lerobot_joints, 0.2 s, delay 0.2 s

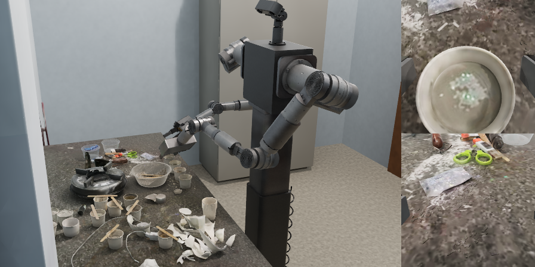R joints 60 -73 -78 -118 29 25 -7, 359 -413 73, 91 2 -42, 0 -100 -3, 80. L joints -112 -114 162 -69 -13 52 0, 407 -247 51, 19 -70 -69, -97 -25 -1, 69. Camera 945 1676 887, -32 -88 -34, -94 34 0
{"right_j1.pos": 60.2, "right_j2.pos": -72.9, "right_j3.pos": -77.6, "right_j4.pos": -117.9, "right_j5.pos": 28.6, "right_j6.pos": 25.3, "right_j7.pos": -6.6, "right_grip.pos": 100, "left_j1.pos": -111.7, "left_j2.pos": -114.4, "left_j3.pos": 162.4, "left_j4.pos": -69.5, "left_j5.pos": -13.1, "left_j6.pos": 52.3, "left_j7.pos": -0.5, "left_grip.pos": 86}

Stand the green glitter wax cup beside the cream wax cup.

{"right_j1.pos": 60.2, "right_j2.pos": -72.9, "right_j3.pos": -77.6, "right_j4.pos": -117.9, "right_j5.pos": 28.6, "right_j6.pos": 25.3, "right_j7.pos": -6.6, "right_grip.pos": 100, "left_j1.pos": -111.8, "left_j2.pos": -110.4, "left_j3.pos": 160.6, "left_j4.pos": -89.5, "left_j5.pos": -13.1, "left_j6.pos": 68.6, "left_j7.pos": -2.7, "left_grip.pos": 84}
